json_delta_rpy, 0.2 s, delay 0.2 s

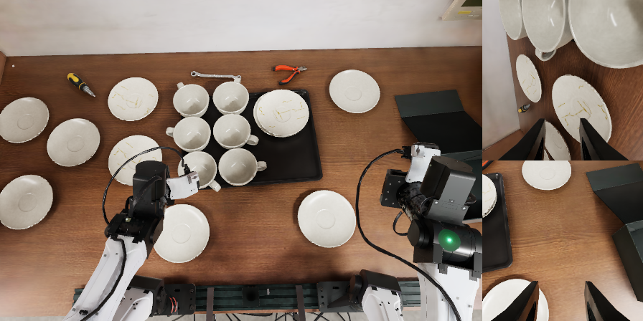R 242 -305 241, 65 -15 -75, -18 -98 4, 35. L 304 233 132, 73 10 -68, -67 -9 -74, 28. Camera 31 24 920, 35 1 -94, -2 -100 -1

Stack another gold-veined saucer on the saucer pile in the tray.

{"right": {"grip": 0.38}, "left": {"position": {"x": -12.0, "y": 31.5, "z": -17.3}, "rotation": {"roll": -0.5, "pitch": 0.2, "yaw": 0.0}}}
